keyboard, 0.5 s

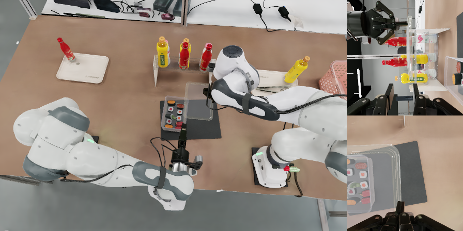R 214 932 504, 0 100 -2, 99 0 -11, 1. L 63 923 353, 13 6 99, -1 100 -6, 34. Camera 1181, 2 91 41, 100 -2 0

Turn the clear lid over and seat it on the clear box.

R> x1 L> d3 f2 w11 i2 x1
